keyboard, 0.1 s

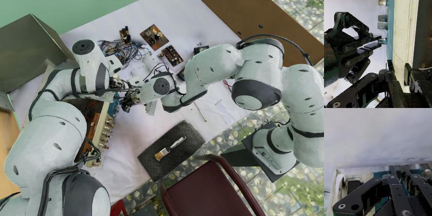R -207 933 324, -61 79 7, -19 -5 -98, 14. L -239 832 349, 0 100 -1, -98 0 19, 18. Camera 972, 0 95 30, 100 0 0

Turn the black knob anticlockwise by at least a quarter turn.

R> i4 l1 x14 L> x18
